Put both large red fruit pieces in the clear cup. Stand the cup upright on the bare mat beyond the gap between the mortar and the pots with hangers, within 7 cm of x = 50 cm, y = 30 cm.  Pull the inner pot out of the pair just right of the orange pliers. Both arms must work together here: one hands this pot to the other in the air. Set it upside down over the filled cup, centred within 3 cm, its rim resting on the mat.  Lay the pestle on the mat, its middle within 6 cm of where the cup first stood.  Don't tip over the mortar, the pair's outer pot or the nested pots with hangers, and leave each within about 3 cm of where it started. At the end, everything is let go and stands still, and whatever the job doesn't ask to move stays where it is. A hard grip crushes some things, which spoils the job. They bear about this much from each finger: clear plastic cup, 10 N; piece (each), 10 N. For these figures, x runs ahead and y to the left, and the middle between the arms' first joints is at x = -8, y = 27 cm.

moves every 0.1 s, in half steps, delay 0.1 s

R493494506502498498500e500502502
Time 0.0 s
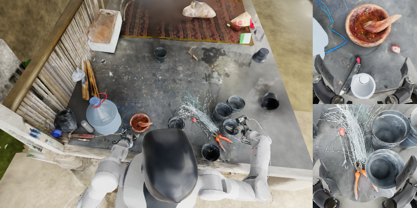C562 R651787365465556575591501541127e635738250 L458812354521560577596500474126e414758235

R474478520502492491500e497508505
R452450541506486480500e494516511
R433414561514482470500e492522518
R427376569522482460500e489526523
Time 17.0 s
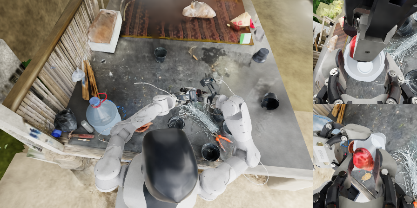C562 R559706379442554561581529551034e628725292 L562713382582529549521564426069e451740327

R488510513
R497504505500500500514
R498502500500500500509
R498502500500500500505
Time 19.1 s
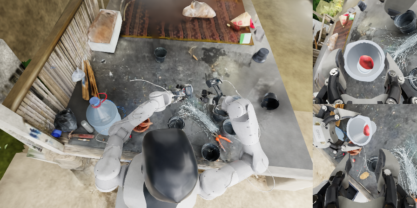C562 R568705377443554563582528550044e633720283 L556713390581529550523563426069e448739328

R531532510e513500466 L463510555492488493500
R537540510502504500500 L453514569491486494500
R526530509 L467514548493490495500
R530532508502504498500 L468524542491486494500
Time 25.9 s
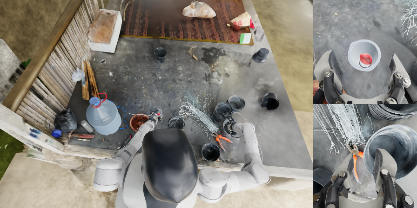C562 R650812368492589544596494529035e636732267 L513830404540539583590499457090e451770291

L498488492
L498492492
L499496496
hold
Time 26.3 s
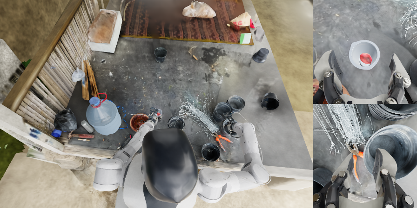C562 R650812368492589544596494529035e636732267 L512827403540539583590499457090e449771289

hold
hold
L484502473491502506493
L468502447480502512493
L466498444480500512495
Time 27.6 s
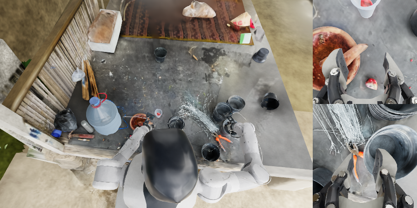C562 R650812368492589544596494529035e636732267 L497830376529574561589501455066e433773275

L480518447480500510495
L485522448480502510491
L484530446478502511492
L487530448480500510494
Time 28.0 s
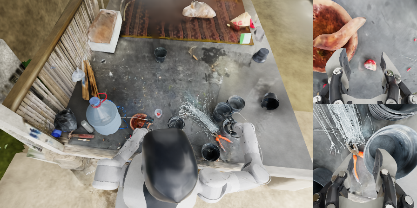C562 R650812368492589544596494529035e636732267 L492835366522585548589502455055e431773273

L493518469489500506500
L495514475491500506491
L495514475489500506492
L497516474489500504495
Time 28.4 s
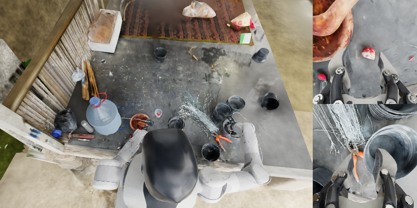C562 R650812368492589544596494529035e636732267 L490839358517590539589503455046e431773272

L498512480491500504500
L496512482493500504500
L499508486
L499508488497500503500
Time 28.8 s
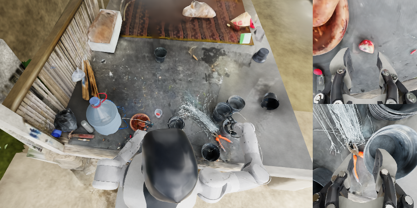C562 R650812368492589544596494529035e636732267 L489841355515593534589502455044e432773272

L499508486495502503500
L499508488495502503500
L498506490494500501500
L501504496
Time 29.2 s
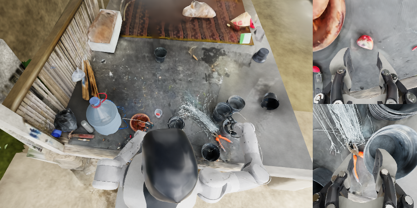C562 R650812368492589544596494529035e636732267 L488843352513594531589503454044e432773272

hold
hold
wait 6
L501518504
L502538510
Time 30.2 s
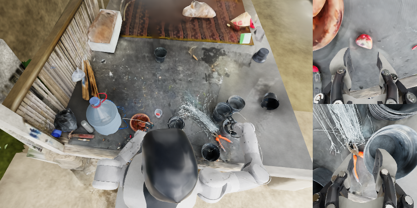C562 R650812368492589544596494529035e636732267 L489844352513595530589502454044e432773272

L502544510
L504538509
L503526505
L503518503
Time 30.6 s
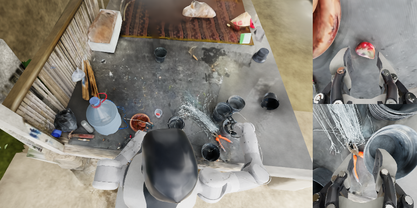C562 R650812368492589544596494529035e636732267 L489851354513595530589502455044e435773274

L502508502500502500495
L504502499502502500495
L504500499502500500495
L502500498500500500495
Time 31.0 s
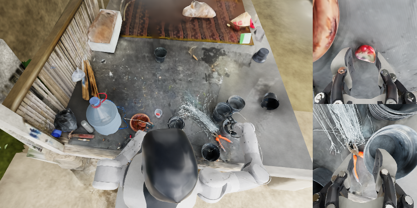C562 R650812368492589544596494529035e636732267 L489852355513594530589502454039e435773275

L499502496500500500495
L501502496500500500495
L502502498500500500495
L500500498500500500495
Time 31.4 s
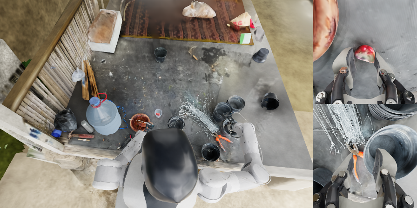C562 R650812368492589544596494529035e636732267 L490852354513594530589502454033e435773275

L500500500500500500495
L500500500500500500495
L498500500500500500495
L493458487500500500508
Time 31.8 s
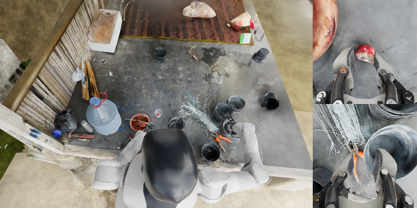C562 R650812368492589544596494529035e636732267 L490852354513594530589502454032e435773274

L488416474
L493434485
L498474498
L496498499
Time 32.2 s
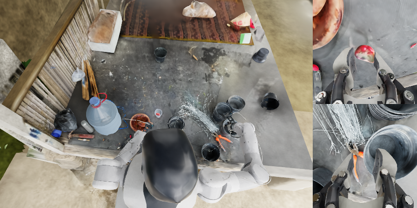C562 R650812368492589544596494529035e636732267 L489842351514594530589502454032e431773271

hold
hold
hold
hold
hold
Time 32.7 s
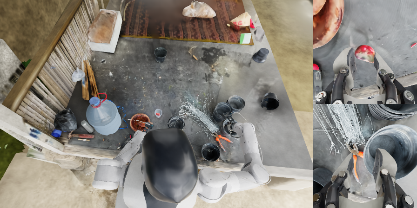C562 R650812368492589544596494529035e636732267 L488842351513594530589502454032e431773272

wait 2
L507486525502504500500
L517472552505510497500
L522464565509510494500
L522464565509510492500
L524464564507510492500
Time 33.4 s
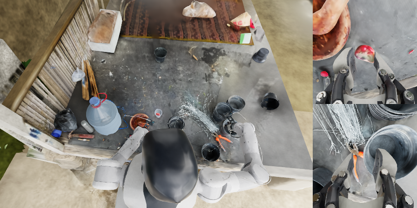C562 R650812368492589544596494529035e636732267 L491837359517593532586501449032e432772277

L522464567507510494500
L526468566509510494500
L529472567509510494500
L528474564507510494500
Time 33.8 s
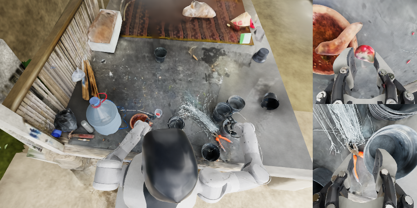C562 R650812368492589544596494529035e636732267 L495831371523591535582501443032e435771285

L529478567507510492500
L534484571509512492500
L531486567507510494500
L534492564507510494500
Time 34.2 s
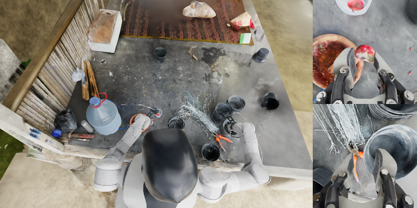C562 R650812368492589544596494529035e636732267 L500828384530588537578500437032e439768295

L538496563507510494500
L534500556505510495500
L524498536503508497500
L518500529503506497500
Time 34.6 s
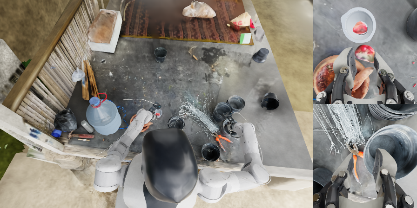C562 R650812368492589544596494529035e636732267 L506827395536585539574500433032e444764304

L520500528503506497500
L520500528503506497500
L518498525503504497500
L514500519
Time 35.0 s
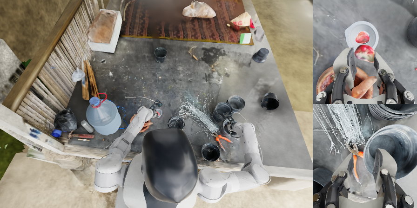C562 R650812368492589544596494529035e636732267 L509827401539583540572500430032e447761308

L514500516502504500500
L513498514
L513498512502504498500
L513498512
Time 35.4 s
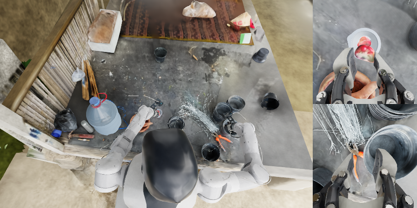C562 R650812368492589544596494529035e636732267 L511828404540583540571500429032e450759311

L511498512502504498500
L509498506
L507498503
L506498499
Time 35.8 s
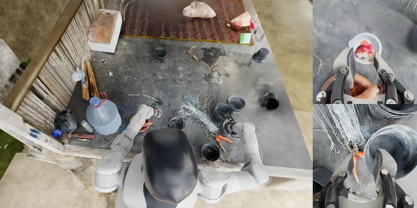C562 R650812368492589544596494529035e636732267 L512828406541582540570500428032e451757313

L506498501
L506498501
L506498501
L504498499
hold
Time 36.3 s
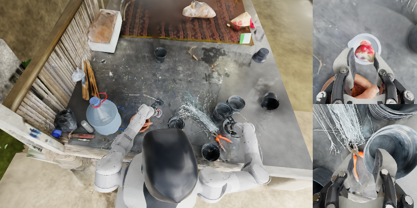C562 R650812368492589544596494529035e636732267 L512828405541582540569500428032e451757313

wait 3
L500518500
L500536500
L500536498
L500522498
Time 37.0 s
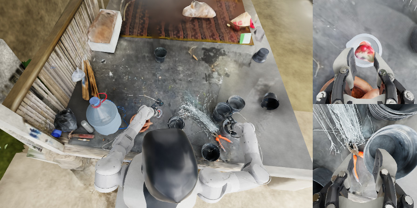C562 R650812368492589544596494529035e636732267 L513832405542581540569500428032e452757313

L500508502500500502514
L500502500500500502509
L500500500498500500505
hold
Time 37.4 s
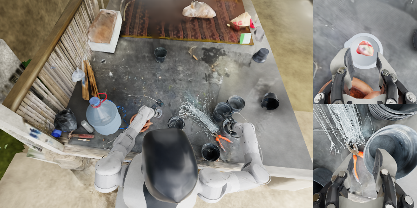C562 R650812368492589544596494529035e636732267 L513833405541582540569500428041e454756314

hold
hold
L491472494501504504500
L483442489501510506500
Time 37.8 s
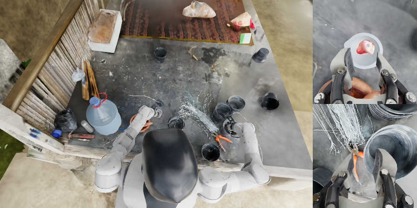C562 R650812368492589544596494529035e636732267 L512833405541583539569500427041e453756314

L469452480504520509500
L457478470503528516500
L447502460502532520507
L449504462504532520507
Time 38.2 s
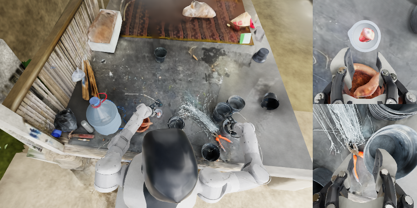C562 R650812368492589544596494529035e636732267 L506825400539585534556507418042e444758311

L448508460502532520508
L448510460502532520500
L449512462502532520506
L448516460502532520500
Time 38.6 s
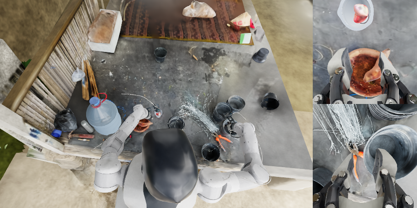C562 R650812368492589544596494529035e636732267 L497826394535589528537514408050e436759309

L450520459502532520505
L453522461502532520500
L458520464502530518506e450476505
L463518469501526516500e451472510
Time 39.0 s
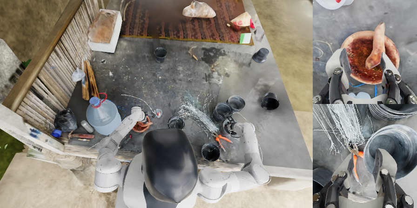C562 R650812368492589544596494529035e636732267 L486830385528594522511520403057e427758307

L464514477503522516500
L483506485502512508500
L487506488501510504500
L485508487499510506500e478476513
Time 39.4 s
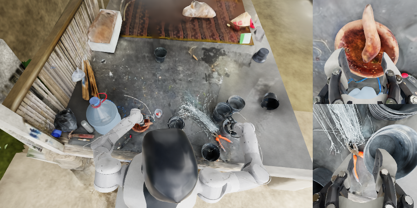C562 R650812368492589544596494529035e636732267 L481832382523595521497522402060e420754309

L481508486500510508500e475472518
L484504493502510508500
L488504492501508504500
L488504490501508504500
